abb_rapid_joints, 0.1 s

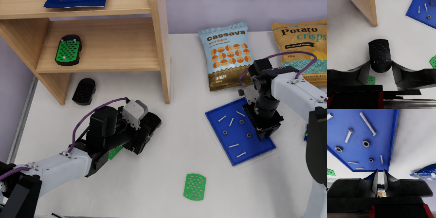R joints 12 117 81 -58 0 -10, 317 -245 33, -6 -1 -100, 37 -93 -1, 18. L joints -22 89 31 19 15 11, 323 138 44, 61 -52 -60, -64 -77 1, 66. Camera -14 -12 852, 46 9 -88, 4 -100 -8
T_ROB_R: MoveAbsJ [11.7,117.2,81.0,-57.7,-0.3,-10.1], vmax, fine, tool0;
T_ROB_R: g_MoveTo 17.5;
T_ROB_L: MoveAbsJ [-21.6,88.5,30.9,18.9,15.0,10.8], vmax, fine, tool0;
T_ROB_L: g_MoveTo 65.6;

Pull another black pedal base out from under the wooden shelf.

T_ROB_R: MoveAbsJ [11.8,114.3,78.6,-55.3,0.1,-15.5], vmax, fine, tool0;
T_ROB_R: g_MoveTo 18.1;
T_ROB_L: MoveAbsJ [-17.7,88.6,35.3,8.0,31.8,26.9], vmax, fine, tool0;
T_ROB_L: g_MoveTo 24.5;
